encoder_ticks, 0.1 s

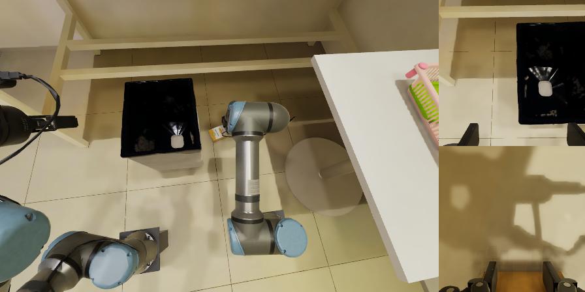R joints 83 -16 82 -155 -86 63, 673 -211 -695, -2 5 -100, -94 -33 0, 49. L joints 72 -126 111 -101 -80 -16, 373 345 80, 49 0 -87, 0 -100 -1, 88. Camera 112 -12 512, 34 -10 -93, -13 -99 6
2991,1869,2982,283,1075,2769,49,2867,610,3307,898,1133,1866,88

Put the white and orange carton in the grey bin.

3005,1860,3009,270,1105,2842,49,2867,610,3307,898,1133,1866,88
